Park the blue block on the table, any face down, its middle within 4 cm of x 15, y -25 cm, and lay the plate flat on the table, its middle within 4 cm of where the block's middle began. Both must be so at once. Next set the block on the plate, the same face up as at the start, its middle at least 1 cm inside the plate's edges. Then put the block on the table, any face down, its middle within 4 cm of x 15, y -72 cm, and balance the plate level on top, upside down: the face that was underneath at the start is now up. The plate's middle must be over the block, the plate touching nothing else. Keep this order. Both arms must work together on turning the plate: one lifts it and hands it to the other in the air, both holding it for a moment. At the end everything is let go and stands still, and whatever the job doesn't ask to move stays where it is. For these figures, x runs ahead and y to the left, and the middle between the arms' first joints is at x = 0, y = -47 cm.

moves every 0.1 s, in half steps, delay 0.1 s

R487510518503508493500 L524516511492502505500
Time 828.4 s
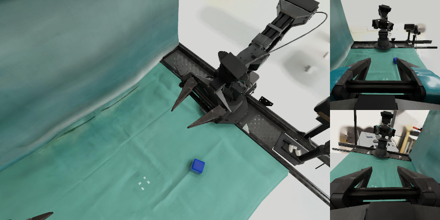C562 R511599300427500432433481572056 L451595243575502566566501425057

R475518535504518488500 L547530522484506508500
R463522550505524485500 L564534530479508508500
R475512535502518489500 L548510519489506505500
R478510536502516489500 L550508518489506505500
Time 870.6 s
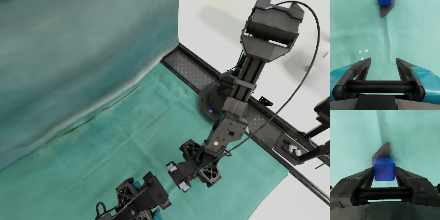C562 R527661282488599493442498581040 L492650256537589527559500419055

R463450557497498499490
R459474566
R473488551497500499490
R476492551
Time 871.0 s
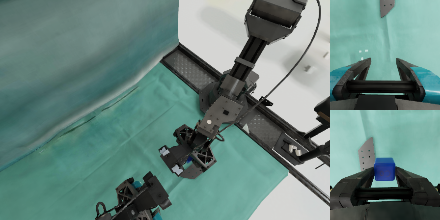C562 R521655292488599492441499581041 L492650256537589527559500419055

R473496558
R464498570
R471496552
R474496552498504501490
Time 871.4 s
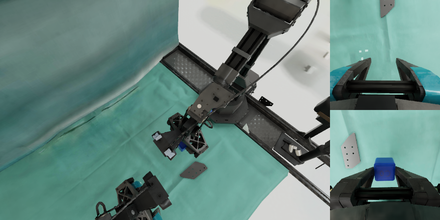C562 R517656301489599492440499580041 L492650256537589527559500419055

R473498558498504501490
R464500573497506499490
R472500553497506499490
R473498551498508501490
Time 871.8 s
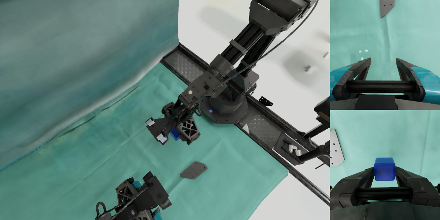C562 R511656314489599492442500582041 L492650256537589527559500419055

R471498554497506502490
R463500571497508502490
R472498553497508502490
R474498552497508502490
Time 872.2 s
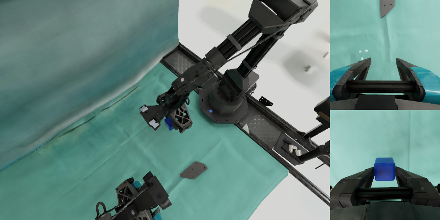C562 R507657323489599492444500583041 L492650256537589527559500419056

R472500556498504504490
R464500570498508504490
R474502552498508501490
R478512540498506501490
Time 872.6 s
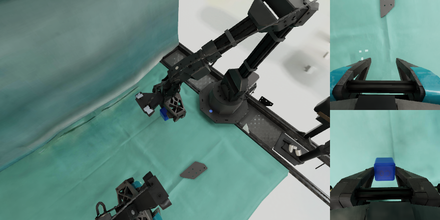C562 R502657335487599492448500585041 L492650256537589527559500419056

R478520528
R478522528
R484516520
R491518508
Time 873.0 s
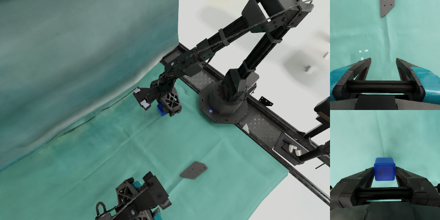C562 R499660339486599492448500585041 L492650256537589527559500419056

R494520502
R497520499
R500520500
R500516500
